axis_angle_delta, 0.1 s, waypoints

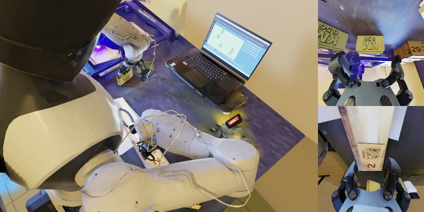R 220 -68 40, 0 1 -100, 99 -13 0, 79. L 392 378 92, -7 40 -91, -98 -20 -1, 120. Camera 6 -379 915, 37 46 -81, 78 -63 0

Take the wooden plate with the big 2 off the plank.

right position: 0.1 -0.5 -0.9; rotation: -0.49 -0.70 -0.52 0.1; gripper: 7.8
left position: 0.0 0.0 0.0
